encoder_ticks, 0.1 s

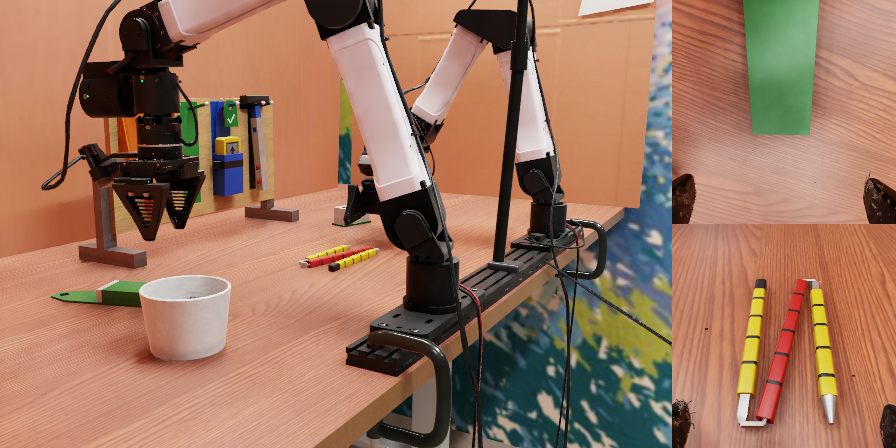R joints 6 103 44 -20 -62 -79, 272 -79 54, 1 89 -46, 100 -2 0, 92. L joints 15 109 88 -70 0 -4, 344 346 108, -1 1 -100, 33 -94 -1, 77. Camera -320 965 277, 53 -83 -19, -84 -54 0
2112,3219,2545,1822,1346,1146,92,2221,3291,3053,1252,2044,2003,77

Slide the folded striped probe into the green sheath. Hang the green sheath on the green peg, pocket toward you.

2135,3231,2535,1876,1359,1215,92,2223,3296,3025,1286,2045,2004,77
